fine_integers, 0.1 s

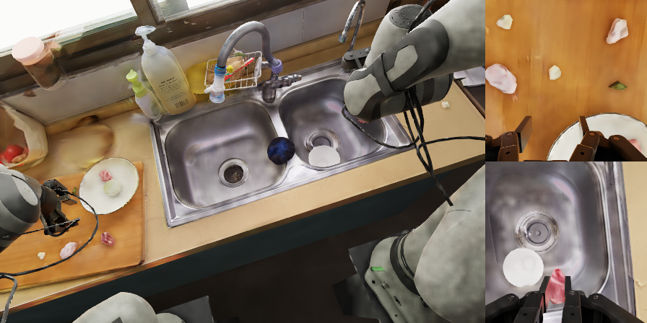R 397 -383 79, 11 -6 -99, -12 -99 5, 20. L 379 471 79, 9 3 -100, 100 -4 9, 58. Camera -4 -2 807, 46 -2 -89, -28 -95 -12
39673,-38291,7921,30781,-1834,1712,1973,37936,47078,7893,22319,21461,1276,5844

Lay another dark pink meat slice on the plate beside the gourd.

37381,-31551,8138,30960,596,1335,8,34036,49525,7822,18210,25210,484,5883
